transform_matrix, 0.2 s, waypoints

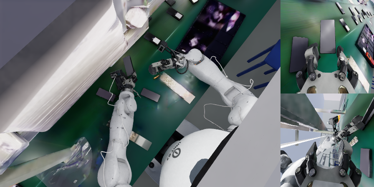R 419 -256 202, 56 82 13, 13 7 -99, 72. L 519 -185 78, 54 -71 -45, -54 -70 46, 57. Camera 274 6 952, 13 -15 -98, -76 -65 0
right matrix: 0.820 0.131 0.557 0.419 -0.568 0.065 0.820 -0.256 0.071 -0.989 0.128 0.202; gripper: 0.072
left matrix: 0.643 -0.544 0.539 0.519 0.004 -0.701 -0.713 -0.185 0.766 0.461 -0.449 0.078; gripper: 0.057

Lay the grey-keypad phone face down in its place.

right matrix: 0.819 0.132 0.558 0.416 -0.569 0.065 0.820 -0.258 0.072 -0.989 0.128 0.206
left matrix: 0.585 -0.590 0.556 0.524 -0.120 -0.741 -0.660 -0.189 0.802 0.319 -0.505 0.064; gripper: 0.036
